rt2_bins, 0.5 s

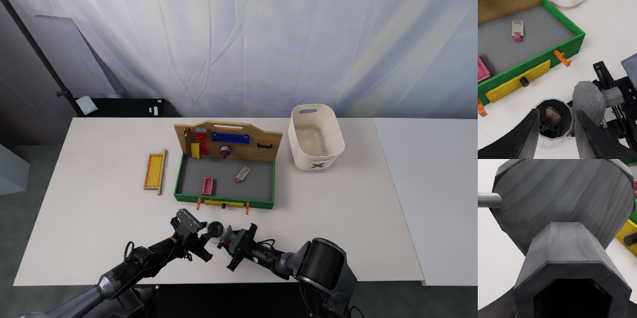R 185 18 62, 45 75 -48, 85 -52 -1, 40. L 191 76 171, 49 -60 -63, -71 -70 12, 32. Camera -7 -1 988, 48 -3 -88, -2 -100 2

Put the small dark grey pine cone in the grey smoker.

0 128 128 128 128 128 128 255 118 132 140 127 194 136 169
